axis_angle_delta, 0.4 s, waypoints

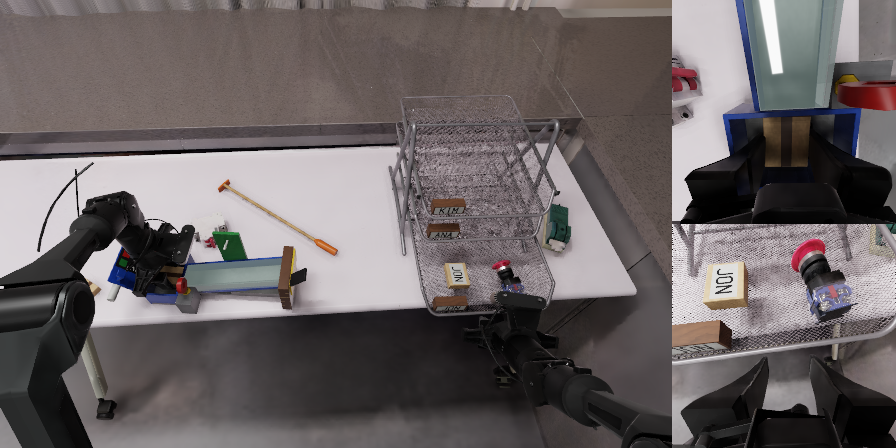R 276 -333 42, 67 -9 -74, -12 -99 1, 42. L 411 322 27, -1 -10 -100, -99 14 0, 42. Camera 7 -2 773, 57 -4 -82, -4 -100 1

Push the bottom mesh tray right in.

right position: 8.5 0.0 1.1; rotation: -0.06 -0.99 0.14 8.7; gripper: 4.3
left position: 0.0 0.0 0.0; rotation: -0.25 0.96 0.13 0.1; gripper: 3.5
